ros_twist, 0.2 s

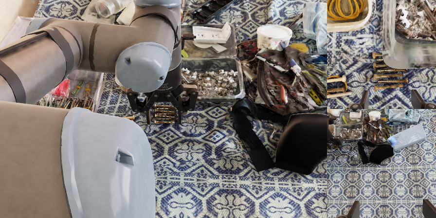R 375 -305 470, 47 1 -88, 1 -100 -1, 88. L 715 16 27, -7 -3 -100, 1 -100 3, 62. Camera 158 -8 769, 62 3 -79, 3 -100 -1

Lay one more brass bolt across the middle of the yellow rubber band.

right_twist: {linear: {x: 0.000, y: 0.000, z: 0.000}, angular: {x: 0.00, y: 0.00, z: 0.00}}
right_gripper: {position: 0.088}
left_twist: {linear: {x: -0.003, y: 0.001, z: -0.008}, angular: {x: 0.00, y: 0.00, z: 0.00}}
left_gripper: {position: 0.062}
